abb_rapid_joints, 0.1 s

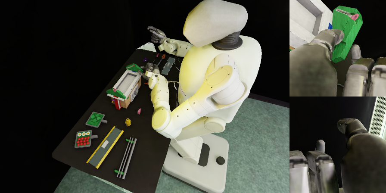R joints 6 -31 96 89 -53 -12 22, 504 -405 308, 69 52 51, -66 74 13, 37, tips -34 -73 201, -30 -116 201, -15 -76 100, 4 -80 92, 22 -87 79. L joints 49 -26 10 97 114 10 1, 467 -100 170, 99 -12 0, -12 -99 6, 24, tips -33 87 194, -31 118 193, -12 79 98, 5 80 91, 24 86 80. Camera 148 690 863, 22 -61 -76, -94 -34 0
T_ROB_R: MoveAbsJ [6.2,-30.9,95.8,88.7,-53.5,-12.0,22.3], vmax, fine, tool0;
T_ROB_R: g_MoveTo 37.3;
T_ROB_R: Set_thumb [-34.0,-73.2,201.1];
T_ROB_R: Set_index [-30.1,-116.5,200.6];
T_ROB_R: Set_middle [-15.5,-75.8,99.6];
T_ROB_R: Set_ring [3.7,-80.2,92.2];
T_ROB_R: Set_little [22.1,-87.1,79.2];
T_ROB_L: MoveAbsJ [48.8,-25.8,10.4,96.6,114.3,10.0,0.7], vmax, fine, tool0;
T_ROB_L: g_MoveTo 24.4;
T_ROB_L: Set_thumb [-33.0,87.5,193.7];
T_ROB_L: Set_index [-31.4,118.2,192.6];
T_ROB_L: Set_middle [-12.2,79.2,97.7];
T_ROB_L: Set_ring [5.3,80.2,91.3];
T_ROB_L: Set_little [24.5,85.7,80.5];

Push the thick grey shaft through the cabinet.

T_ROB_R: g_MoveTo 40.1;
T_ROB_R: Set_index [-30.1,-116.3,200.6];
T_ROB_R: Set_little [22.0,-87.3,79.1];
T_ROB_L: MoveAbsJ [48.6,-27.2,10.3,100.1,114.0,11.1,2.7], vmax, fine, tool0;
T_ROB_L: g_MoveTo 26.3;
T_ROB_L: Set_middle [-12.3,79.3,97.6];
T_ROB_L: Set_ring [5.3,80.3,91.1];
